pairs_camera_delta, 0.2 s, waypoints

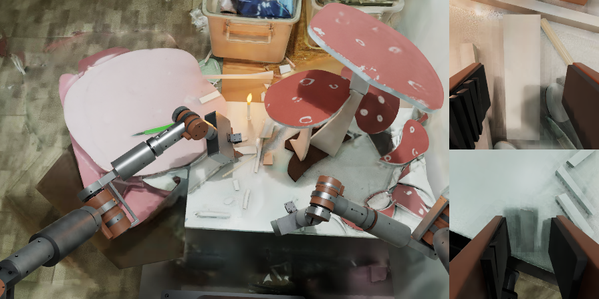R 201 218 1186, -7 24 97, 93 -34 14, 26. L 41 -4 1289, 56 31 77, 9 90 -42, 43. Camera 1201, -1 -43 -90

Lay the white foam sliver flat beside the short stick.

R: position x=+0 y=+0 z=+0 grip=-2 | L: position x=-2 y=-2 z=+1 rotation rx=+0.3 ry=-0.1 rz=-0.2 grip=-1
